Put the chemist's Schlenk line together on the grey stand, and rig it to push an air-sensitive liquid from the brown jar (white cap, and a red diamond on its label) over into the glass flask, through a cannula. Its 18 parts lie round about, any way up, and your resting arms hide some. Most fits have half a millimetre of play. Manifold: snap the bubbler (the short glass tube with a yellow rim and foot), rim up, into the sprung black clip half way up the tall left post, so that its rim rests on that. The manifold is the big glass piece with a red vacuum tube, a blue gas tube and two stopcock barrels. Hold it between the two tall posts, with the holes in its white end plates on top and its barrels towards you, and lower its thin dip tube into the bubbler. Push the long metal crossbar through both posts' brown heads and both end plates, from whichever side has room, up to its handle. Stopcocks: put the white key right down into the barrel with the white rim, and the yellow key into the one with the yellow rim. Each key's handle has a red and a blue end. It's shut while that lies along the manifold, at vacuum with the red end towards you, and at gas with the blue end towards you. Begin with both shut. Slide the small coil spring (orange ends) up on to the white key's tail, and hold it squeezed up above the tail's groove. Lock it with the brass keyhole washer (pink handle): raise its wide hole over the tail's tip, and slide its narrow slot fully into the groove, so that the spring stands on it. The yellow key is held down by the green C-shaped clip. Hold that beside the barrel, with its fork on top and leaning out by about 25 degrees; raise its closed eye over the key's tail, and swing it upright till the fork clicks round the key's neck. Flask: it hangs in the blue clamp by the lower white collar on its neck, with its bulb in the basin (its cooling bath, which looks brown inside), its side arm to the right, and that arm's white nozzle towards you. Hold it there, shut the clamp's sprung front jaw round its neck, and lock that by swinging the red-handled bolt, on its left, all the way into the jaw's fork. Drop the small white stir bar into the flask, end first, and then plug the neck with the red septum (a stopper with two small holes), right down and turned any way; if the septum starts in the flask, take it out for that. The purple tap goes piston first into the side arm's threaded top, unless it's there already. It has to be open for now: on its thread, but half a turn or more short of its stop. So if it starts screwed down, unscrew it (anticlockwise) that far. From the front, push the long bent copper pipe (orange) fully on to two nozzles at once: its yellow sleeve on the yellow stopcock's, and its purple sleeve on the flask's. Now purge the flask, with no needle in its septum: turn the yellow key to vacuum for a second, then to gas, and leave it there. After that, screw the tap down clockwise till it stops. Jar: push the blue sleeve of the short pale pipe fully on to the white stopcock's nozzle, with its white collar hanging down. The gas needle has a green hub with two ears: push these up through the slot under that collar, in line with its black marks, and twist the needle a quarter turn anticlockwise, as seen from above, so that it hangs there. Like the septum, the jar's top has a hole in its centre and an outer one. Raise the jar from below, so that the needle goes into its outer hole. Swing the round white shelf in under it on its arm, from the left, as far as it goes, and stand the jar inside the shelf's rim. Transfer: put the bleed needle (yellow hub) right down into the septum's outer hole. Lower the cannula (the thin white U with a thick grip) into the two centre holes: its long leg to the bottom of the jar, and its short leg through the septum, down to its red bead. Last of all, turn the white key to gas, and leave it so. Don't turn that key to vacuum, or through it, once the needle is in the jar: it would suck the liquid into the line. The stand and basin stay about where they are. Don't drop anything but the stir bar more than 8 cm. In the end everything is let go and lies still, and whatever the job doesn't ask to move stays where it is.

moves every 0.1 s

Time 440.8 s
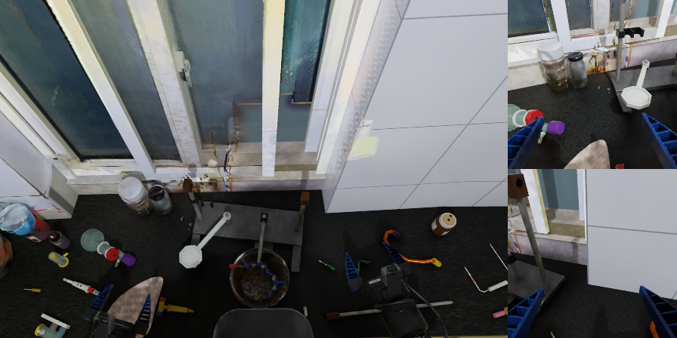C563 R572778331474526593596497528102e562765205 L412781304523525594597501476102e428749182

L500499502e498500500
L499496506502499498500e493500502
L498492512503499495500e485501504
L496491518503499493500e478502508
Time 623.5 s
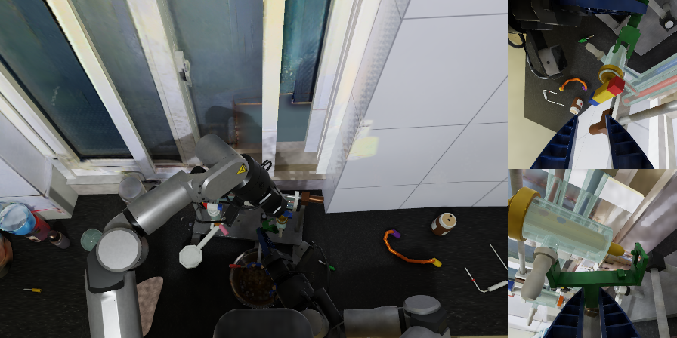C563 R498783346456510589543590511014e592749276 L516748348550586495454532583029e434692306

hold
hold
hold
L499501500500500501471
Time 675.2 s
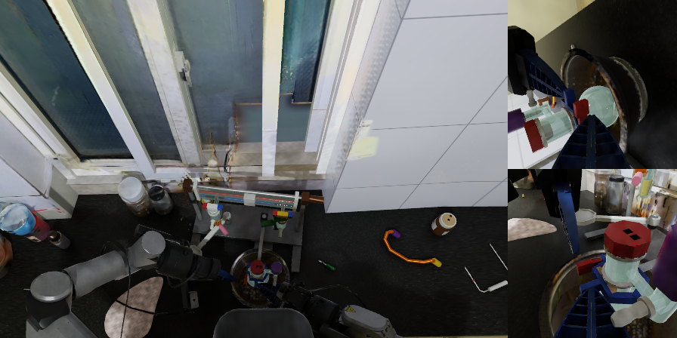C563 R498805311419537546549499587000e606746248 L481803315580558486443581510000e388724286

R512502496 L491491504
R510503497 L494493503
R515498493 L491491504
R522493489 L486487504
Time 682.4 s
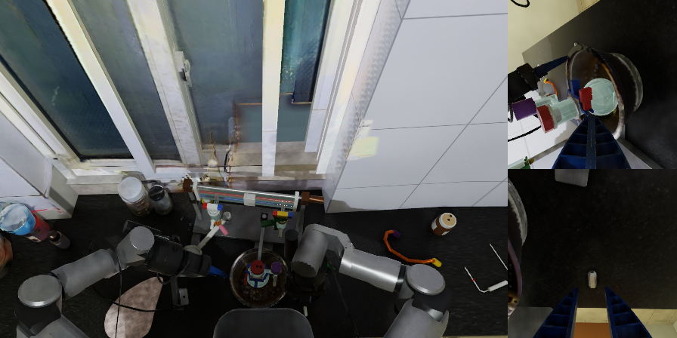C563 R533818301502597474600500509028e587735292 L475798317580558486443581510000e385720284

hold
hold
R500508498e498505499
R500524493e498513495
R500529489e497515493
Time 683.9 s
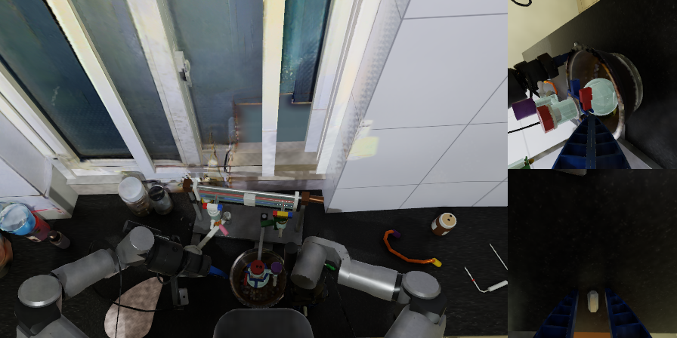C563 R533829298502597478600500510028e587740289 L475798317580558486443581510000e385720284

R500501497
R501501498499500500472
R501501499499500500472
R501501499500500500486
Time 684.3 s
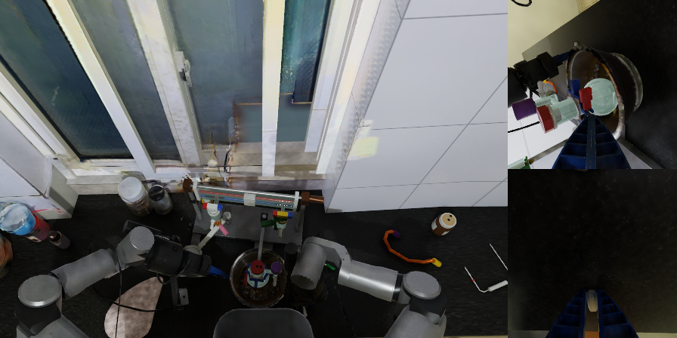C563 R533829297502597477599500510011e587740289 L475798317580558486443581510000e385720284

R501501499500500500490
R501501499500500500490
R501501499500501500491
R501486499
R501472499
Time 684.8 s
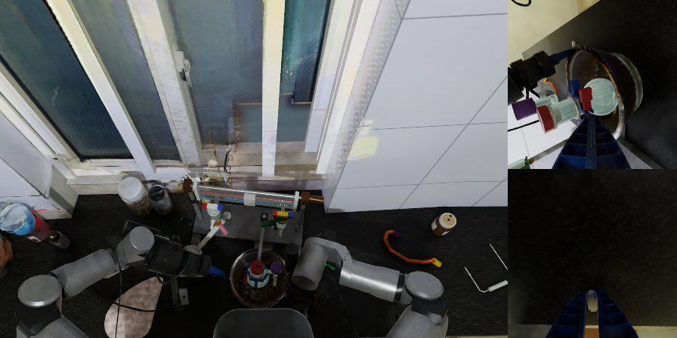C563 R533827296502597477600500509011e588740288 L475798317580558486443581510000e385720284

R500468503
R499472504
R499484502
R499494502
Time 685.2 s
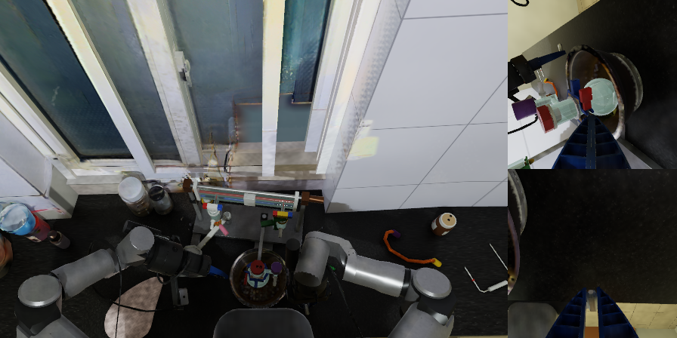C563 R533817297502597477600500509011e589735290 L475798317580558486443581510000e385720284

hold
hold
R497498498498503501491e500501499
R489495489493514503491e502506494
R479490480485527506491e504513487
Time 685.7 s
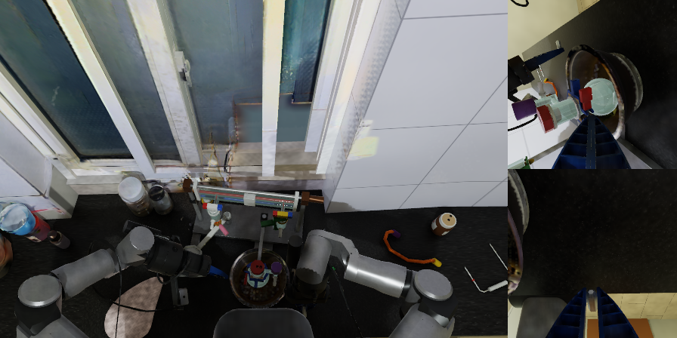C563 R530815294495595470600503494011e590736288 L475798317580558486443581510000e385720284

R470483475479536509491e506518481
R466475479475542510491e508520476
R467467485471544510491e508521472
R472463494470542510491e508519472
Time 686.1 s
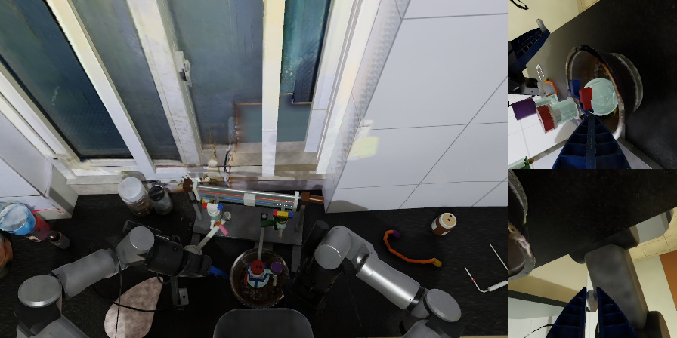C563 R517802285459576449578500437011e594744279 L475798317580558486443581510000e385720284

R480464502472536509491e507516474
R488470507478527508491e505512478
R494481506486516505491e503507486
R499493502494507502491e501503494
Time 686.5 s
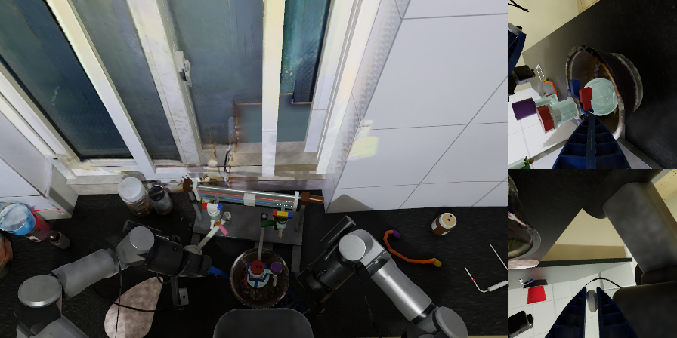C563 R512792287437558448555485418010e596748272 L475798317580558486443581510000e385720284

hold
hold
hold
hold
R490490507500503504491e498503500
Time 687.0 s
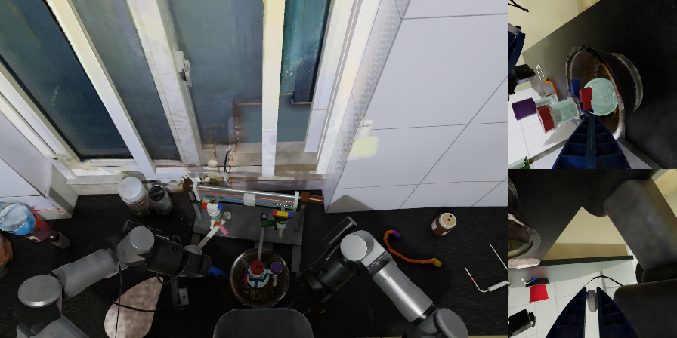C563 R512791287435556448553484417010e595749271 L475798317580558486443581510000e385720284

R470462527499512515491e493509499
R455429549496522527491e488515497
R462410561494526533491e486518495
R481412558494523532491e486517495
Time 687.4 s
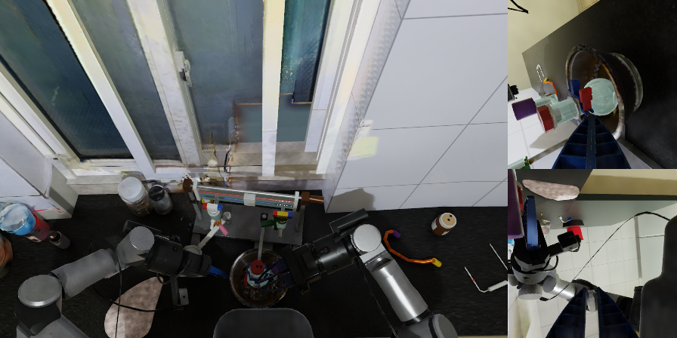C563 R496761306407522469530493405010e592753270 L475798317580558486443581510000e385720284

R496440540496516522491e491511496
R501477517498507508491e496505497
R501496503
R500500500
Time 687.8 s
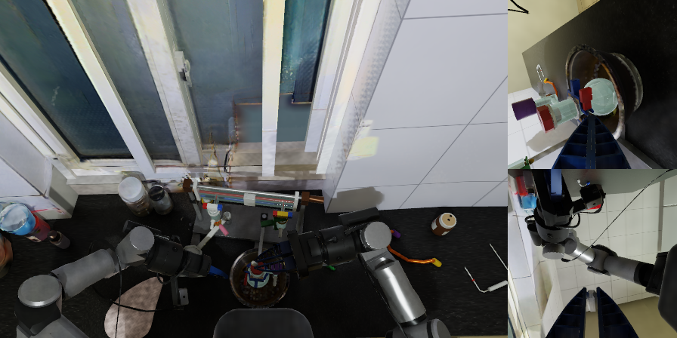C563 R495750313403509478521493403010e590756269 L475798317580558486443581510000e385720283

hold
hold
L502499499501501499500e499502499
L506495496504503495500e497506496
L511490491508505491500e494511491
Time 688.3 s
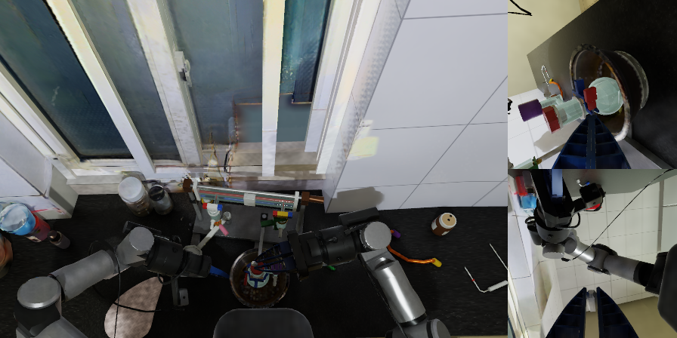C563 R495750313403509478522493403010e590756269 L476797317582556486445583515000e385721283

L514485488511505488500e492515485
L514481489515505485500e490518481
L511478491518505484500e489519477
L507475493520504485500e488518474
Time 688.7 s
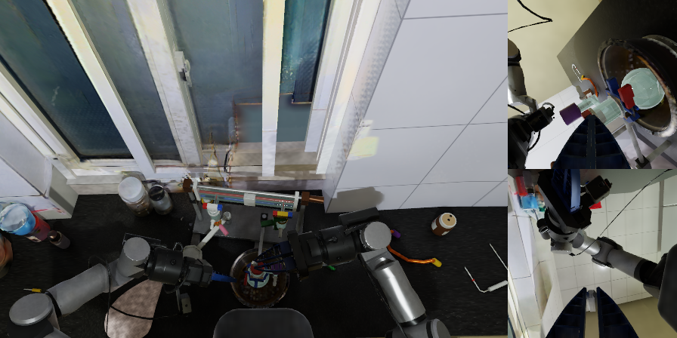C563 R495750313403509478522493403010e590756269 L482788312591540491467584542000e381729274

L503474495521502486500e488515472
L498476497521500488500e489512472
L495479499520499491500e490509473
L493482500518499493500e492507476
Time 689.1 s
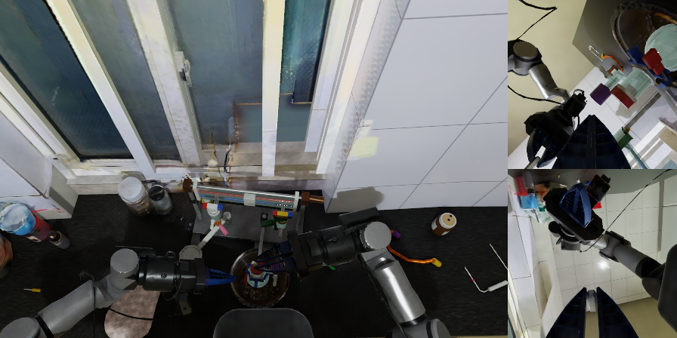C563 R495750313403509478522493403010e590756269 L482778311596528501479570568000e377733264

L493487500514499495500e494505482
L495493500507499497500e497502489
L498497500e499501495
hold
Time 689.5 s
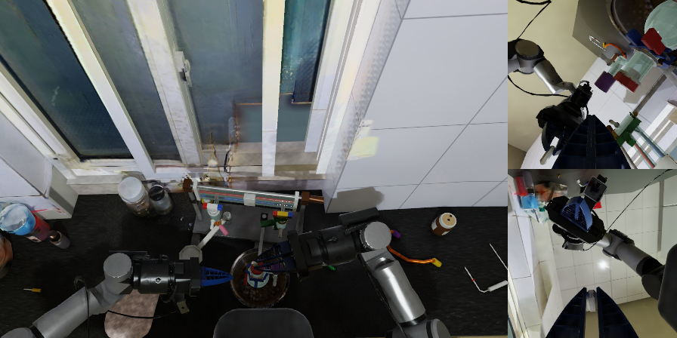C563 R495750313403509478522493403010e590756269 L480775312597524505480564575000e376735259

hold
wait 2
L505494497504501498500e500504497
L515477494515501492500e503515489
L520458494527500485500e506528478
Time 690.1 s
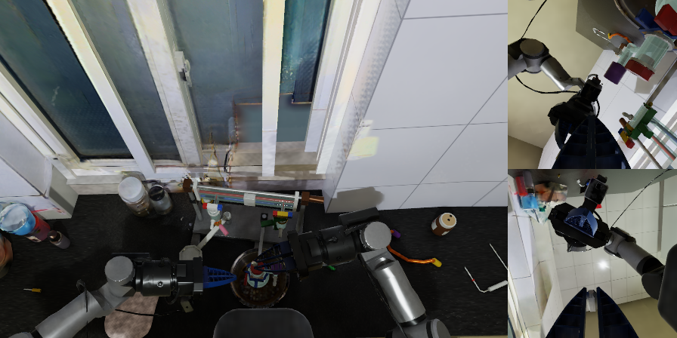C563 R495750313403509478522493403010e590756269 L484768310598516507486551585000e377739255

L515446496534496482500e509534468
L504444501536491484500e510532461
L494454505531488489500e510525463
L491471505520491494500e507515474
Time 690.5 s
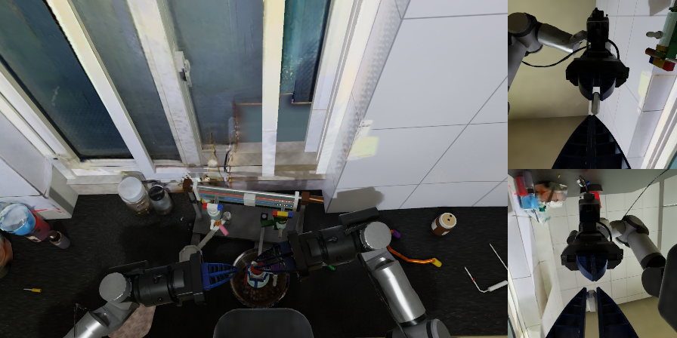C563 R495750313403509478522493403010e590756269 L486749310598494518482512598000e381750243

L494489503508496498500e503506489
L498498501
hold
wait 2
L500500500500500500529
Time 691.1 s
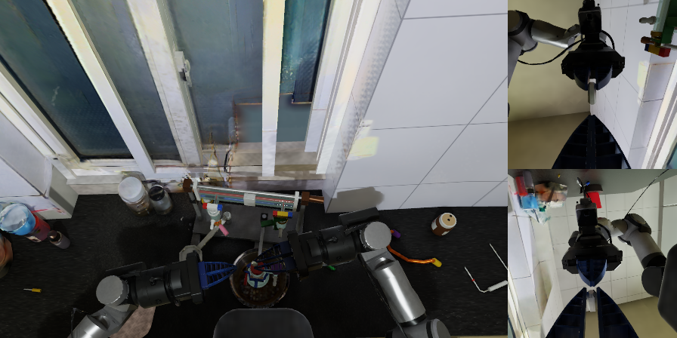C563 R495750313403509478522493403010e590756269 L485747311597491521479505598004e382751241

L500500500500500500529
L500500500500500500519
hold
hold
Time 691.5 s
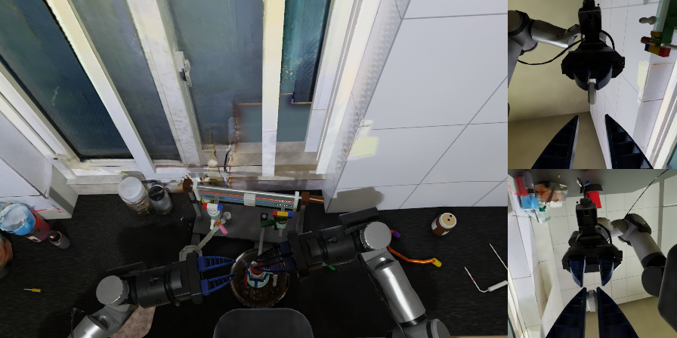C563 R495750313403509478522493403010e590756269 L485747311597491521479505598027e382751241

hold
L513500503e503504509
L536499508e510510527
L543496506e512510532
L524496500e507505518
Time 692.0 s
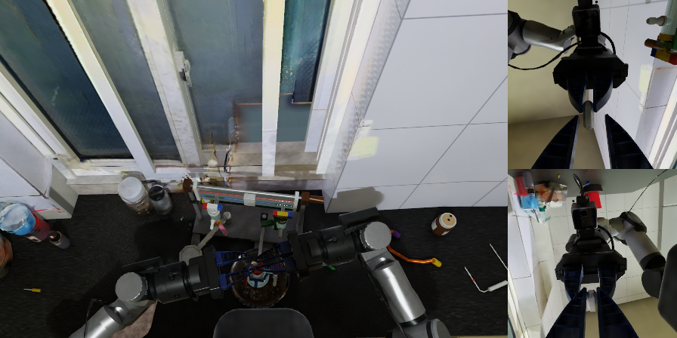C563 R495750313403509478522493403010e590756269 L496746314597491522479505598027e384754249

L506499499
hold
hold
hold
L501500500499500500472
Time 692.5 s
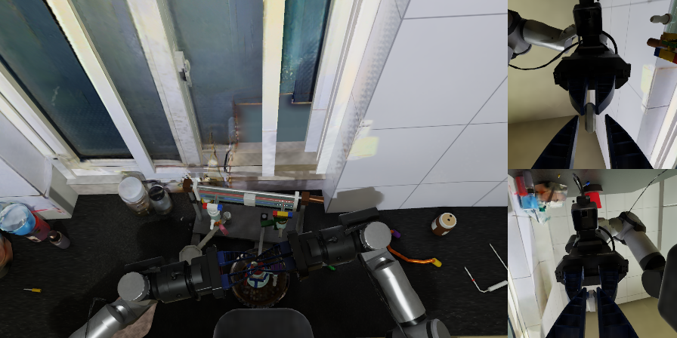C563 R495750313403509478522493403010e590756269 L497746314597491521479505598027e385754250

L501500500499500500472
L500500500500500500486
L500500500500500500490
L500500500500500500490
L500500500500500500490
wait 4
R500500500500500500515
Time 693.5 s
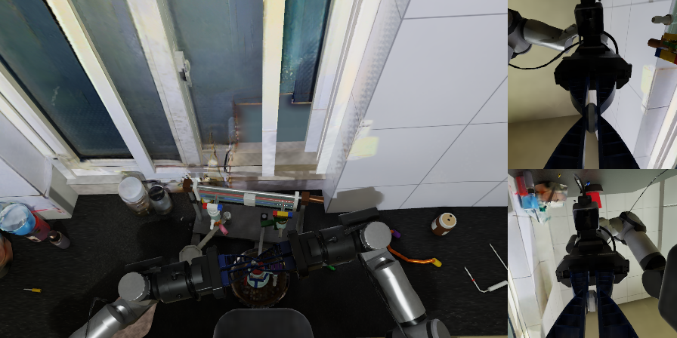C563 R495750313403509478521493403011e590756269 L497746314597491521479505598011e385754250

R500500500500500500515
R500500500500500500511
hold
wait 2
R515500504e504497500
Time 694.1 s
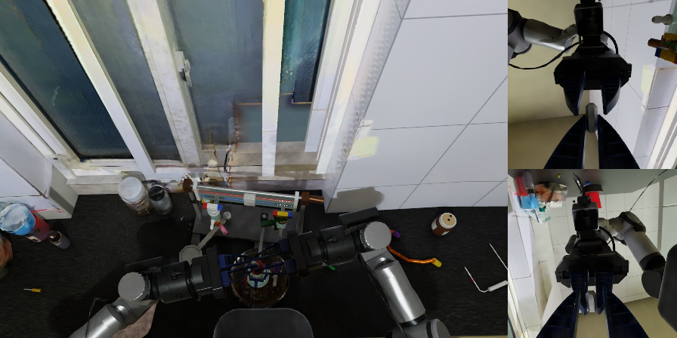C563 R496750313403509477522493403023e590755269 L497746314597491521479505598011e385754250

R543497509e511489500
R551495512e514486500
R528497509e508492500
R507499504
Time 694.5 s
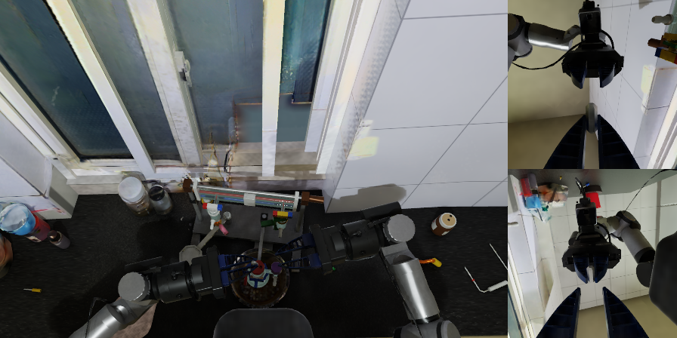C563 R510749316403509478522493403023e593752269 L497746314597491521479505598011e385754250

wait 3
Re500500500
R500501500502500500500e500500500
R500502499505500500500e500501499
R499503499508500500500e500501499
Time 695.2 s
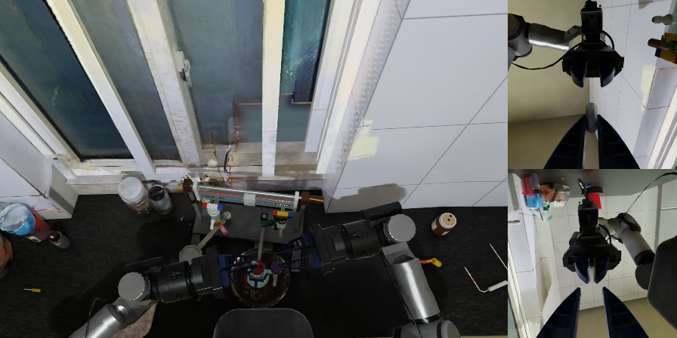C563 R510749316403510478522498402023e593752269 L497746314597491521479505598011e385754250

R498504498510499500500e499502498
R498505498512499500500e499502498
R497505497514499500500e499502497
R497506497516499500500e499503497
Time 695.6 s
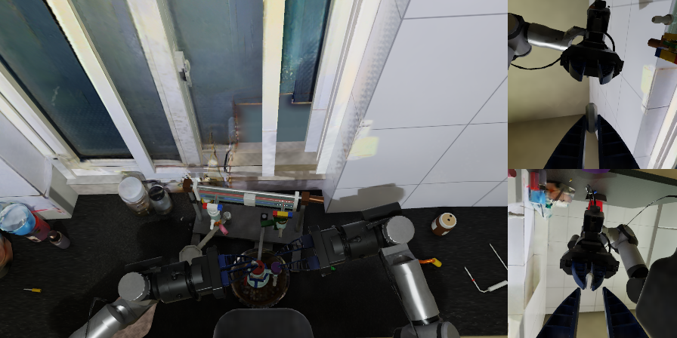C563 R509751316403513479523514404023e593753269 L497746314597491521479505598011e385754250

R497507497518498501500e498503497
R497508497519498501500e499503497
R497509496520498500500e499503496
R497508497522498500500e498504496
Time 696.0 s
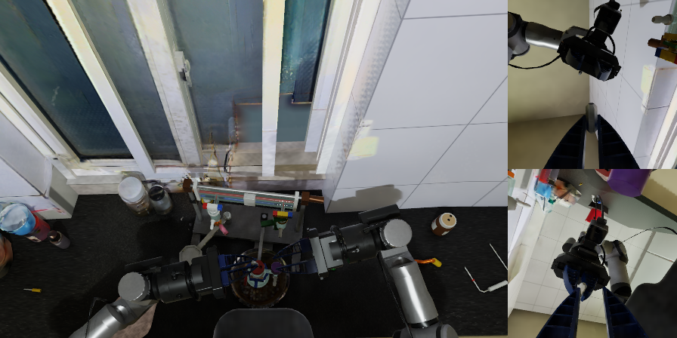C563 R508755314404518481525545414023e593754267 L497746314597491521479505598011e385754250

R497508497523497500500e498504497
R497509497524496500500e498504497
R497509498526496499500e498504496
R497509498526496499500e498504495
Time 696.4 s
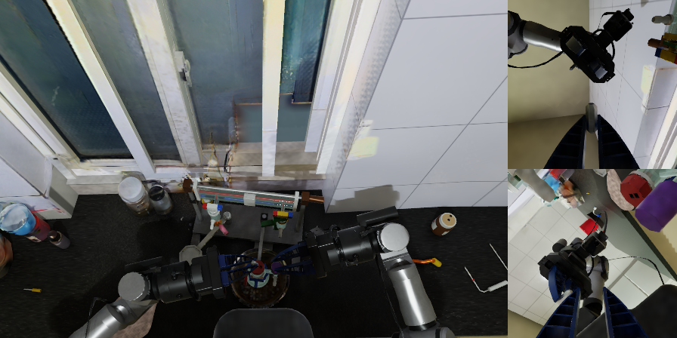C563 R507759314404525484529573439023e592755266 L497746314597491521479505598011e385754250

R497508498527495500500e498504495
R498509498528495500500e498504495
R498509499528495499500e498504494
R498509499528494499500e498504495
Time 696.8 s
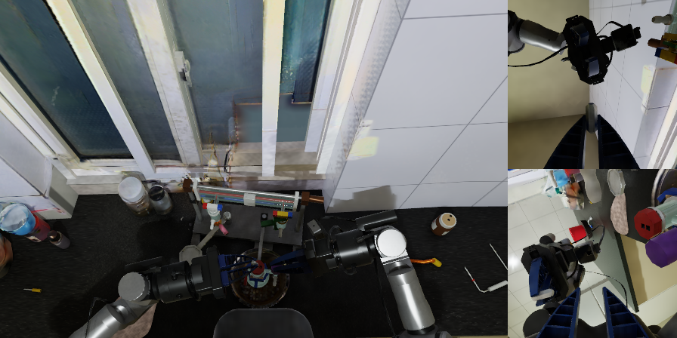C563 R507763314405530487532590471023e592756264 L497746314597491521479505598011e385754250

R498509500528494499500e498504495
R499509501528494498500e498504495
R499508501529493498500e498504495
R499507501528492498500e498504495
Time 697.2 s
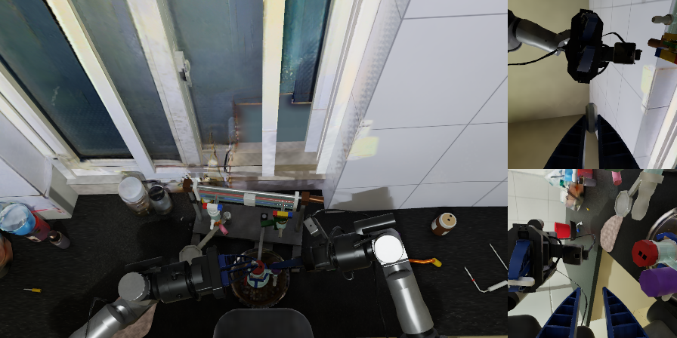C563 R507766314407535492534593516023e591758263 L497746314597491521479505598011e385754250

R500507501527492498500e498504495
R500507501527492497500e498504494
R501507501527493497500e498504494
R501506502526492497500e498504494
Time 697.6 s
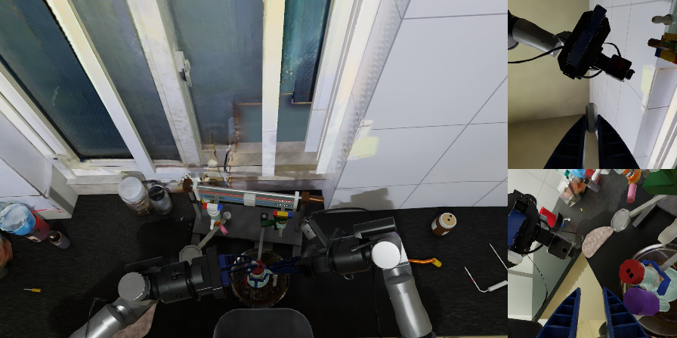C563 R507770316409541497532574560023e591759261 L497746314597491521479505598011e385754250

R501506503524492497500e498503495
R500505503524492496500e498503495
R501505502523493496500e498503494
R501503502521493497500e498503494
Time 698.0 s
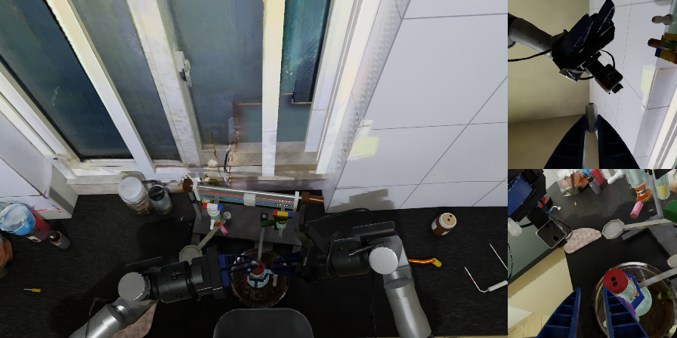C563 R508772317411545502526547585023e590760259 L497746314597491521479505598011e385754250

R501503503520493497500e498503495
R501503503519493496500e498503496
R501503502517494496500e498503496
R501502502515494497500e499502496
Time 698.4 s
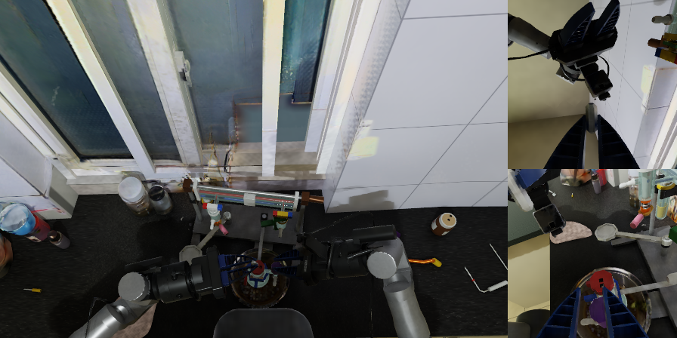C563 R509774318413548506519523595023e589761258 L497746314597491521479505598011e385754250

R501502502513495497500e499502496
R502502502512496497500e499502496
R501501501510496498500e499502496
R500501501508497499500e499502497
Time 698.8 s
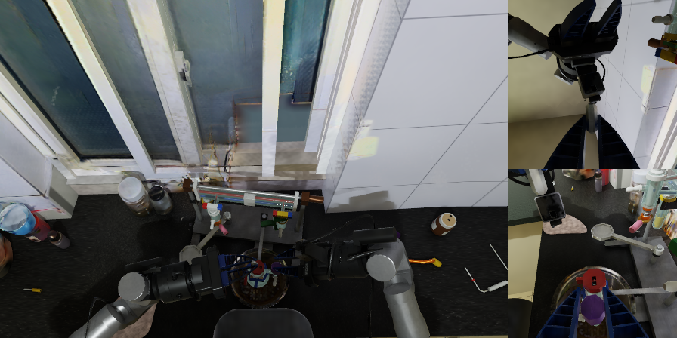C563 R510775319414550508513506599023e589761257 L497746314597491521479505598011e385754250

R500500501506498499500e499502497
R500500500503499499500e499501498
Re499501499
hold
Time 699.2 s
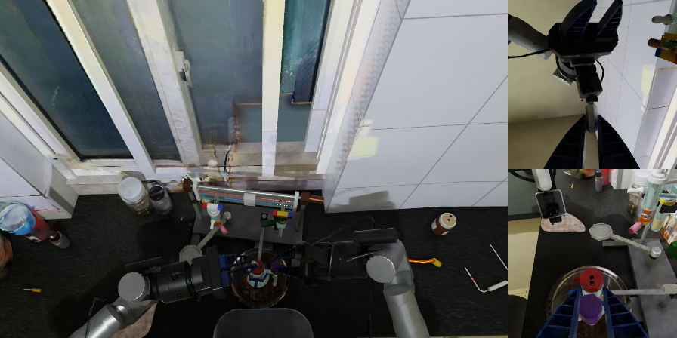C563 R510775320414551509511500599023e589762257 L497746314597491521479505598011e385754250

hold
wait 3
R500500500500500500533
R500500500500500500533
R500500500500500500519
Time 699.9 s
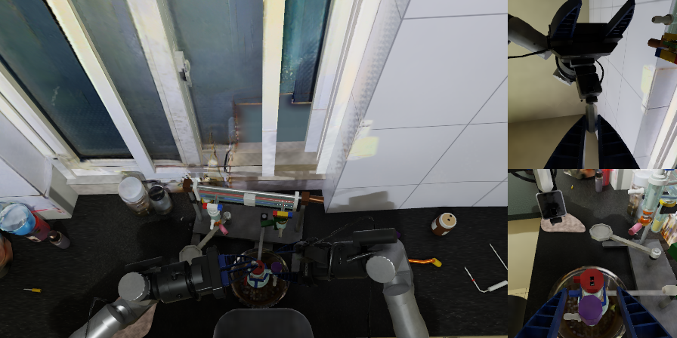C563 R509775320414550509511500599053e589762257 L497746314597491521479505598011e385754250

hold
hold
hold
R494512501e495504498
R482534503500499501500e486511496
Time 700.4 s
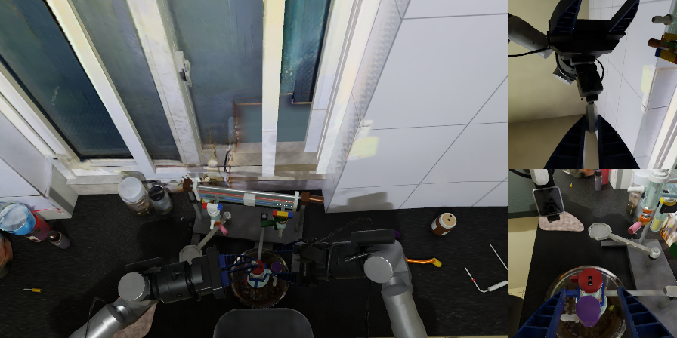C563 R508778321414550510511498599055e588763256 L497746314597491521479505598011e385754250

R478540501e483513495
R487523498e490507497
R496506498
hold
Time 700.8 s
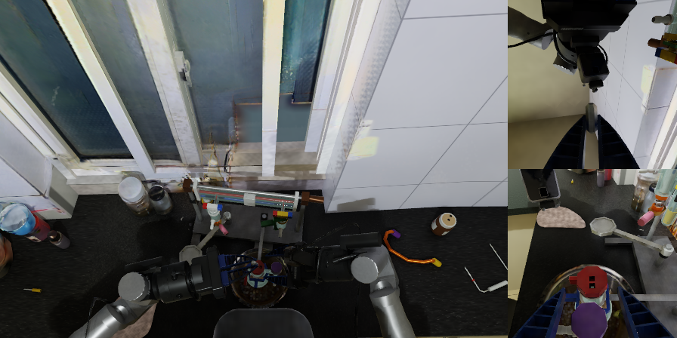C563 R503786320414550509510500599055e584766255 L497746314597491521479505598011e385754250

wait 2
R492505502e499500503
R477513504e497500507
R474515503e496500508
R486508499e498500505
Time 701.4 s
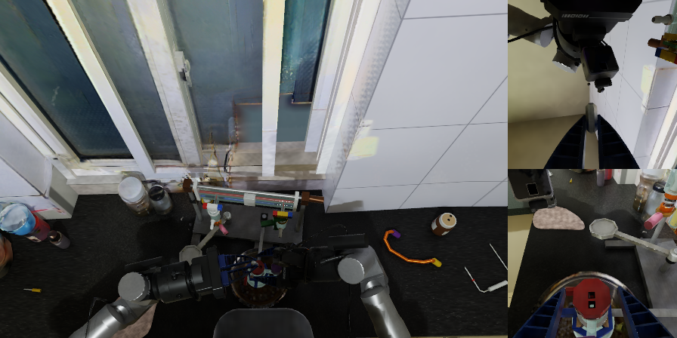C563 R496790321414550509510500599055e583766256 L497746314597491521479505598011e385754250

R497502499
hold
hold
hold
R500500501500500500460
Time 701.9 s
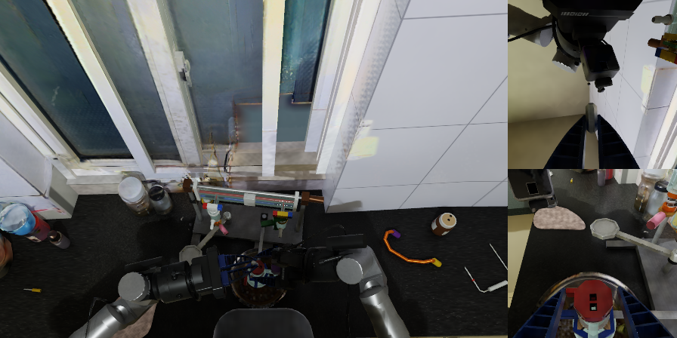C563 R496791321414550509510500600049e583766257 L497746314597491521479505598011e385754250

R500500501500500500460
R500500501500500500460
R500500500500500500463
R500500500500500500463
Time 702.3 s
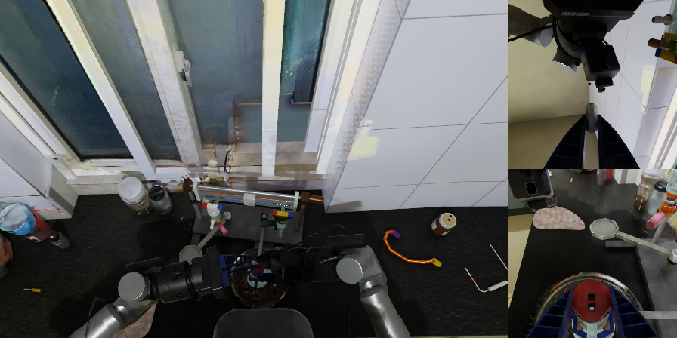C563 R496791321414550509510500599038e583766257 L497746314597491521479505598011e385754250

R500500500500500500463
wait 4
R500497500
R500495500
R500494500
R500496500
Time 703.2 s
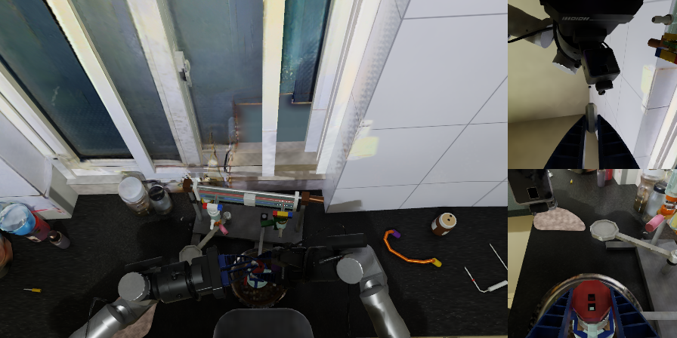C563 R496789321414550509510500599038e583766257 L497746314597491521479505598011e385754250

R500495500
R500494500
R500493500e507495504
R501496500e507495504
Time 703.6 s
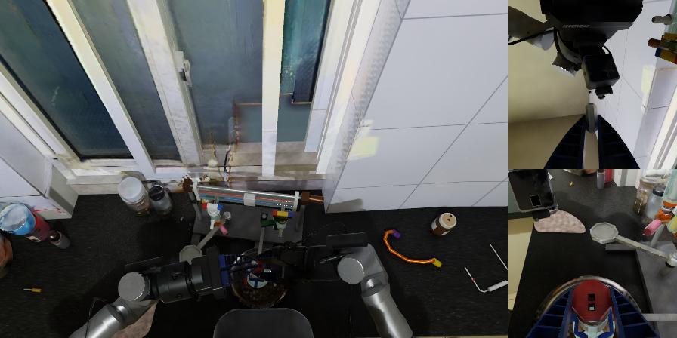C563 R496787321414549509510500599038e585765258 L497746314597491521479505598011e385754250

R501497500
R499495500
R499493500
R500495500
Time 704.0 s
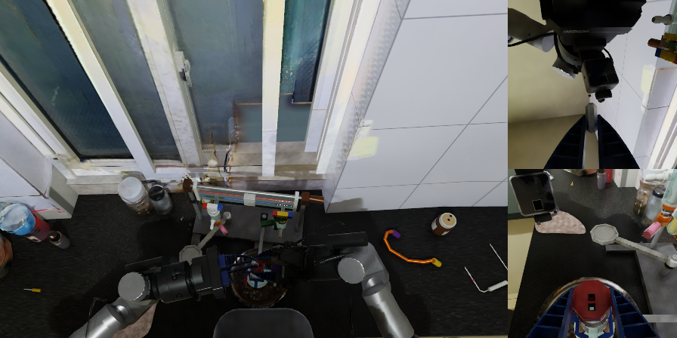C563 R496786321414550509510500599038e585764258 L497746314597491521479505598011e385754250

R501495500
R500494500
R500494501
R500496501
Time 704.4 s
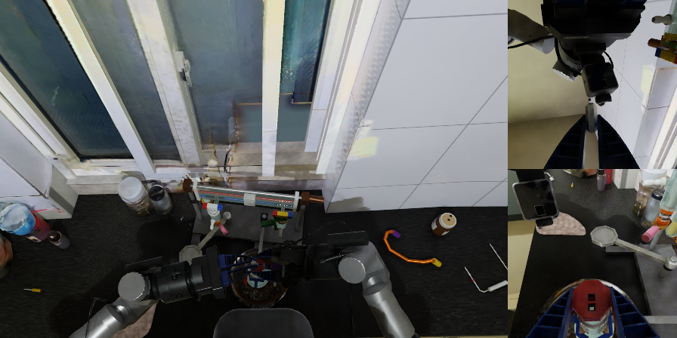C563 R496784321414550509510500599038e586763259 L497746314597491521479505598011e385754250

R501495500
R500494500e505495504
R500493501e506495504
R500496500
